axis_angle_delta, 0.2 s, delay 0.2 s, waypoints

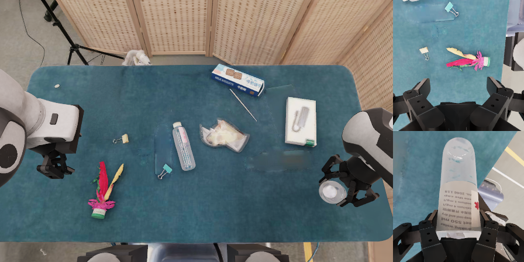R 235 -429 185, -36 25 -90, -86 -46 22, 57. L 320 254 313, -2 -1 -100, -100 0 2, 85. Camera 151 -47 873, 37 0 -93, -1 -100 0

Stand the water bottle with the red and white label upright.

right position: -1.1 -3.7 0.3; rotation: 0.85 0.29 0.44 22.2; gripper: 1.7
